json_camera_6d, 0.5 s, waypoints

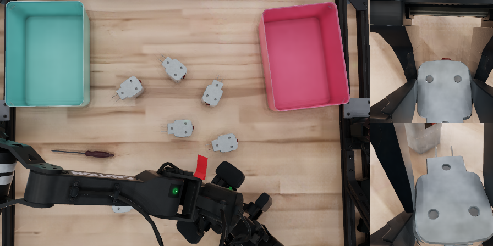R 94 208 671, -65 -50 58, 65 -76 6, 42. L 89 200 641, 49 42 76, -60 80 -5, 41. Camera 700, 2 -4 -100
{"right": {"position": [0.094, 0.208, 0.671], "rotation": [-0.407, -0.410, -0.816, 0.645, -0.762, 0.061], "gripper": 0.042}, "left": {"position": [0.089, 0.200, 0.641], "rotation": [0.626, 0.436, -0.647, -0.603, 0.797, -0.047], "gripper": 0.041}}

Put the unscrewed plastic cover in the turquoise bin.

{"right": {"position": [0.094, 0.208, 0.671], "rotation": [-0.408, -0.411, -0.816, 0.644, -0.762, 0.061], "gripper": 0.035}, "left": {"position": [0.089, 0.200, 0.641], "rotation": [0.625, 0.435, -0.648, -0.603, 0.797, -0.046], "gripper": 0.034}}
